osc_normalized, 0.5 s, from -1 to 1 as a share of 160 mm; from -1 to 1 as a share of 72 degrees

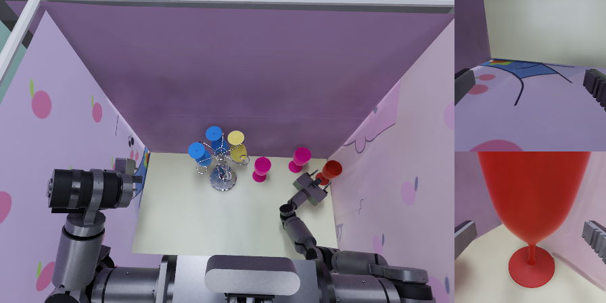R 487 -418 117, 64 -72 -28, -75 -67 0, 77. L 378 430 333, 30 -3 -95, -95 1 -30, 78. Camera 52 38 1330, 42 2 -91, 3 -100 -1

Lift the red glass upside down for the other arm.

[0.117, -0.119, -0.035, 0.001, 0.002, 0.000, -0.99, 0.000, 0.000, 0.000, 0.000, 0.000, 0.000, -0.99]
